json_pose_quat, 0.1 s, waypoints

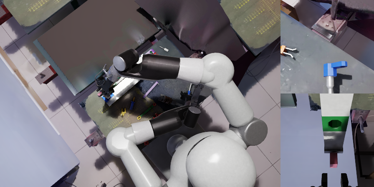R 512 141 262, 1 61 -79, -100 -1 -1, 19. L 239 -205 18, 30 -42 -85, -81 -59 1, 14. Camera 329 67 1302, 6 -5 -100, -63 -77 0
{"right": {"position": [0.512, 0.141, 0.262], "rotation": [0.231, -0.672, 0.666, 0.225], "gripper": 0.019}, "left": {"position": [0.239, -0.205, 0.018], "rotation": [0.125, 0.858, -0.437, 0.239], "gripper": 0.014}}

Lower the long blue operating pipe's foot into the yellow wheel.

{"right": {"position": [0.509, 0.135, 0.261], "rotation": [0.231, -0.656, 0.681, 0.227], "gripper": 0.035}, "left": {"position": [0.256, -0.178, 0.034], "rotation": [0.123, 0.858, -0.439, 0.235], "gripper": 0.000}}
